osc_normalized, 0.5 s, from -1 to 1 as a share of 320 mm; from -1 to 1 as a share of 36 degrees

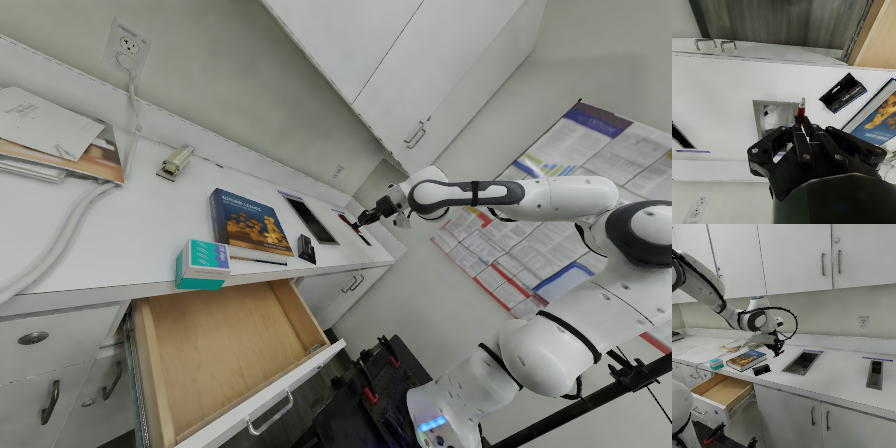R 566 -44 158, 30 1 -95, -3 100 0, 13. Camera 241 692 357, 46 -84 -29, -60 -53 60

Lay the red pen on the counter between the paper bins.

[0.090, -0.434, -0.051, 0.008, -0.049, -0.013, 1.00]
